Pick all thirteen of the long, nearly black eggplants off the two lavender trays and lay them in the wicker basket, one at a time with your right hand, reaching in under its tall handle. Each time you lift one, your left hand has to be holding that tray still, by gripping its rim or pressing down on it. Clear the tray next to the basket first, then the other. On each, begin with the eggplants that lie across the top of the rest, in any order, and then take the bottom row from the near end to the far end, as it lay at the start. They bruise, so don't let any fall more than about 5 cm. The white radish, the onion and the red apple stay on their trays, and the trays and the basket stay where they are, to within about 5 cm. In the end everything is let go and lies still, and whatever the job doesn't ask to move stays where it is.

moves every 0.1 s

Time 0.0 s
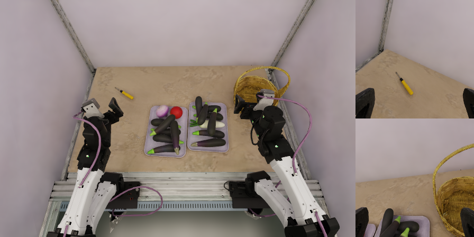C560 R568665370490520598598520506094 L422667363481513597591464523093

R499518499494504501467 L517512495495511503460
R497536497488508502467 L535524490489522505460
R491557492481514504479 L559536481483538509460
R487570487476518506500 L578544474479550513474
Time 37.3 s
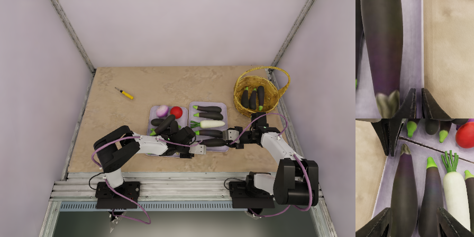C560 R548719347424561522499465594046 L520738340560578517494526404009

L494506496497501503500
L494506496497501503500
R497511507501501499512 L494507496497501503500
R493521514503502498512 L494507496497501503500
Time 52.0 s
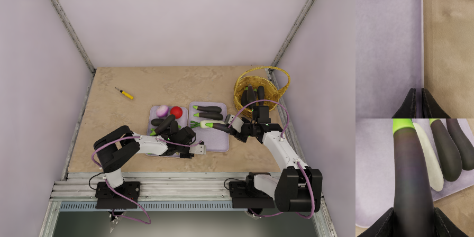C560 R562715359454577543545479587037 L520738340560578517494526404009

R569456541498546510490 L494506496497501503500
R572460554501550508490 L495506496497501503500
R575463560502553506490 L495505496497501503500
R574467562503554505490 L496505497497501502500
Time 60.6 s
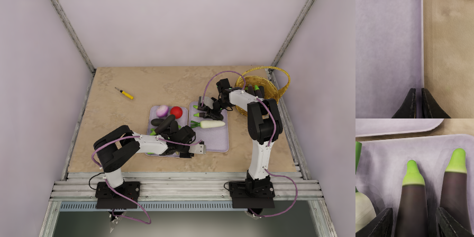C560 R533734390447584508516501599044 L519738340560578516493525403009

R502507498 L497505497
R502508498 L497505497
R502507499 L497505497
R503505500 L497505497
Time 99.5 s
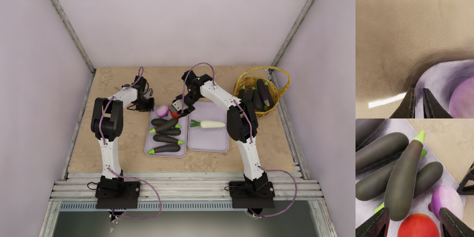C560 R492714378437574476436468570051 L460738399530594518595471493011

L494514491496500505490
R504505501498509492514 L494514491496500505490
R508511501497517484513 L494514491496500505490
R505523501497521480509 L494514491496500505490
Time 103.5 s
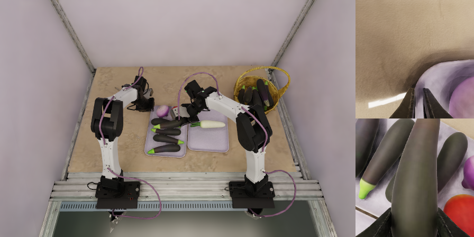C560 R501717369443582492469487594039 L460738399530594518595471493011

R569462495495549511490 L494514492496500505490
R571473494494549510490 L494514491496500505490
R573481496494548510490 L494514491496500505490
R575486498494548509490 L494514491496500505490
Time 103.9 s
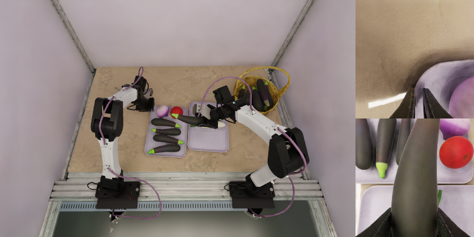C560 R524708364437576516516493598039 L460738399530594518595471493011

R575489502495548509490 L494514491496500505490
R576491505496548509490 L494514491496500505490
R576495508497548509490 L494514491496500505490
R577497510498548509490 L494514491496500505490
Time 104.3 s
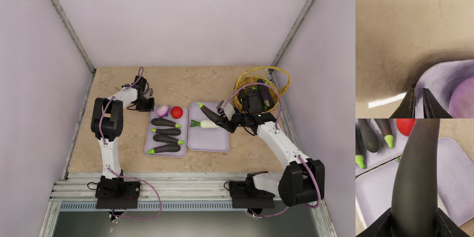C560 R544705364443572539555499583039 L460738399530594518595471493011

R578497519499548508490 L494514491496500505490
R579496527499549508490 L494514491496500505490
R581496539500550507490 L494514491496500505490
R583497545500551506490 L494514491496500505490
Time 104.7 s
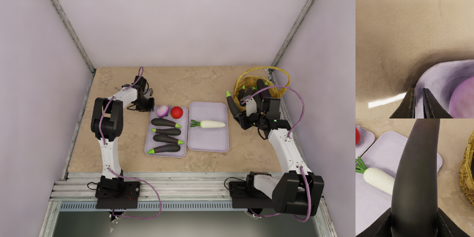C560 R570703371464569562590508543039 L460738399530594518595471493011

R577502553496547505490 L494514491496500505490
R572501560493544504490 L494514491496500505490
R561495567492538503490 L494514491496500505490
R554494566491533503490 L494514491496500505490
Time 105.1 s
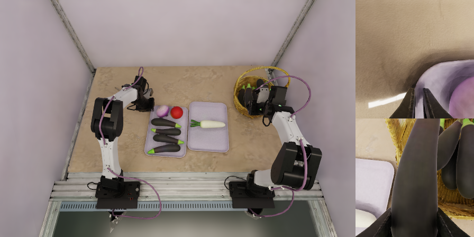C560 R587706385483575563598516508039 L460738399530594518595471493011

R543498559494525503490 L494514491496500505490
R535504550496519502490 L494514491496500505490
R524520528497512501490 L494514491496500505490
R515530514498506499490 L494514491496500505490
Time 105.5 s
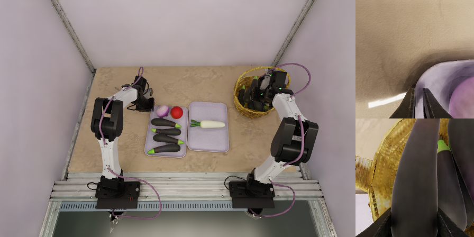C560 R595708403490579561597520489039 L460738399530594518595471493011

R511525503499503498490 L494514491496500505490
R509518499500502497490 L494514491496500505490
R509511499501502497490 L494514492496500505490
R509507500501502497490 L494514491496500505490
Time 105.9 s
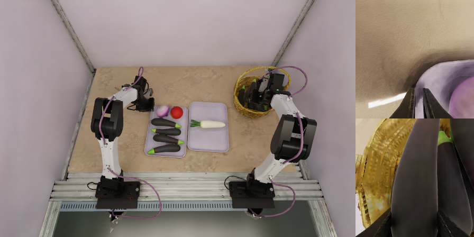C560 R595713403490580559597521488039 L460738399530594518595471493011

R509505500501502497490 L494514491496500505490
R509505500501502497490 L494514491496500505490
R509505500501502497490 L494514491496500505490
R509505500501502497490 L494514492496500505490
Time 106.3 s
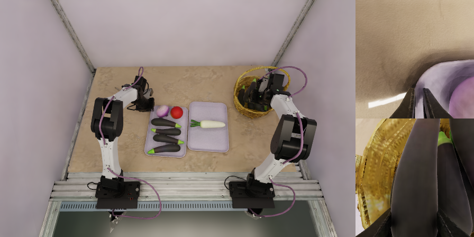C560 R595713403490580560597520488039 L460738399530594518595471493011

R509505499501502498490 L494514491496500505490
R508503499 L494514491496500505490
R505501500 L494514491496500505490
L494514491496500505490
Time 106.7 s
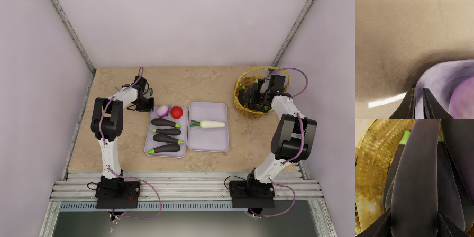C560 R598715403493580560597519486039 L460738399530594518595471493011

L494514491496500505490
L494514491496500505490
L494514491496500505490
L494514491496500505490
R499500500499500500514 L494514491496500505490
R499500500499500500513 L494514491496500505490
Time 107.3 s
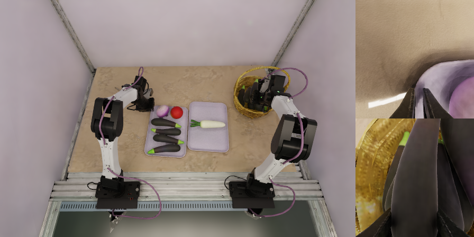C560 R598714403493579560597519486044 L460738399530594518595471493011

R499490491498499500512 L494514491496500505490
R499480482497498501500 L494514491496500505490
R493470473497496500500 L494514491496500505490
R489459468499493499500 L494514491496500505490
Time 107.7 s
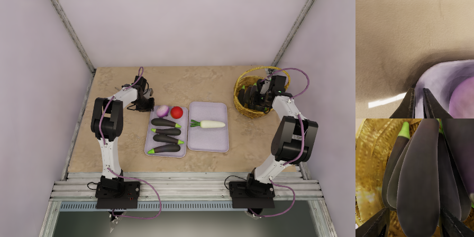C560 R598714400493582557597518487050 L460738399530594518595471493011

R474456467507485494500 L494514491496500505490
R461463465512477490500 L494514491496500505490
R445481457513471488500 L494514491496500505490
R433492455513466488500 L494514492496500505490
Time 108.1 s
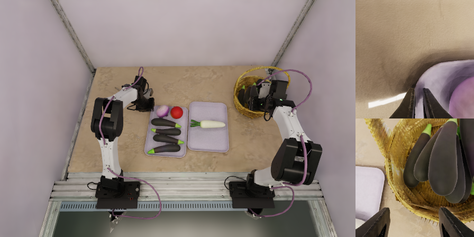C560 R587704387489577563599508507050 L460738399530594518595471493011

R427497458514463489500 L494514491496500505490
R427497461515463490500 L494514491496500505490
R426499464517462492500 L494514491496500505490
R426501465517462494500 L494514491496500505490
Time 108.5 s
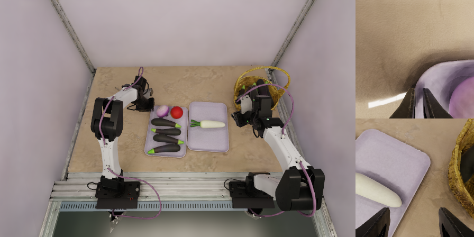C560 R565706373472571564590495544050 L460738399530594518595471493011

R425502466518462495500 L494514491496500505490
R424502467518462497500 L494514491496500505490
R422505467518461498500 L494514491496500505490
R422508468517461500500 L494514491496500505490
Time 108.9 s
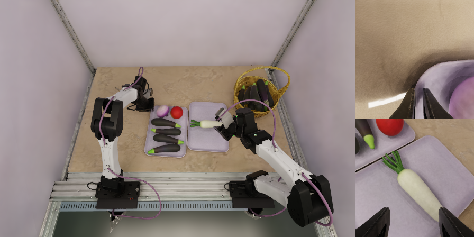C560 R542710361451565558565483574050 L460738399530594518595471493011

R421506467518460502500 L494514491496500505490
R420503466520459504500 L494514491496500505490
R418497465521458507500 L494514491496500505490
R416492465522457510500 L494514491496500505490
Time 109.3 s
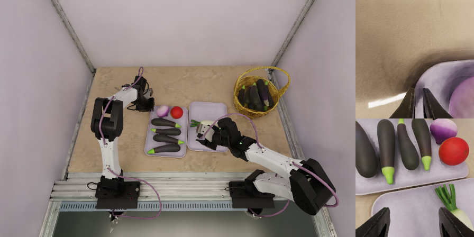C560 R521715350432559543534473590050 L460738399530594518595471493011

R423493470519463511500 L494514491496500505490
R431496473515468511500 L494514491496500505490
R455507481506480505500 L494514491496500505490
R475515489499490500500 L494514491496500505490
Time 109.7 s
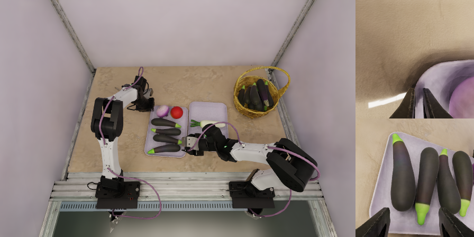C560 R502723340419555522502465594050 L460738399530594518595471493011

R486506497499497501500 L494514491496500505490
R489496500500498502500 L494514491496500505490
R488488501501498504500 L494514491496500505490
R490487502501499504500 L494514491496500505490
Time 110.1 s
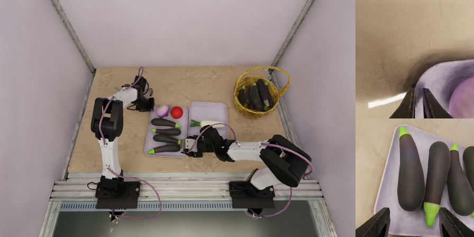C560 R501726339420557520500467594050 L460738399530594518595471493011

R490487502501499504500 L494514491496500505490
R490487502501499504500 L494514491496500505490
R491488502501499504500 L494514491496500505490
R493492500501499503500 L494514491496500505490
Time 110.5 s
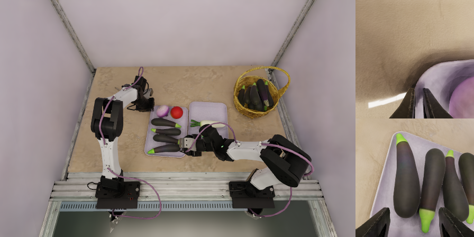C560 R499723340419555521500465594050 L460738399530594518595471493011

R497496499 L494514491496500505490
R499499498 L494514491496500505490
L494514491496500505490
L494514491496500505490
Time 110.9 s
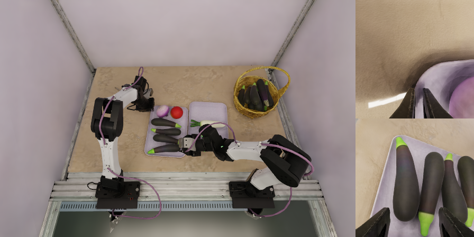C560 R499723340418554520500465594050 L460738399530594518595471493011

L494514491496500505490
R492502505501501503500 L494514491496500505490
R484505510503503505500 L494514491496500505490
R477512512504503505500 L494514491496500505490
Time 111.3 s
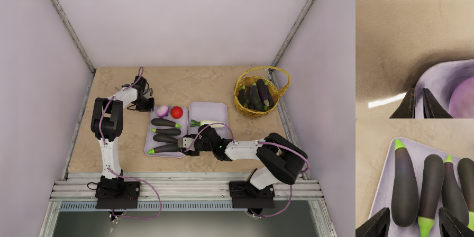C560 R496725340417552520501466594050 L460738399530594518595471493011

R474517512504503504500 L494514491496500505490
R478516512503503503500 L494514491496500505490
R483516510502502501500 L494514491496500505490
R490516506501502499500 L494514491496500505490
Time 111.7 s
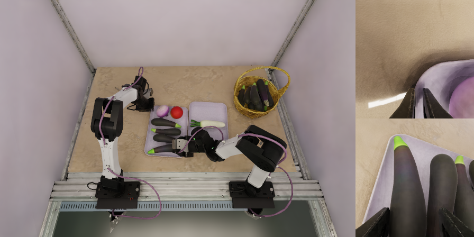C560 R490732342417552520501466594050 L460738399530594518595471493011

R495518503500501497500 L494514491496500505490
R498514501500501497500 L494514491496500505490
R501509503500502497500 L494514491496500505490
R501504503 L494514491496500505490
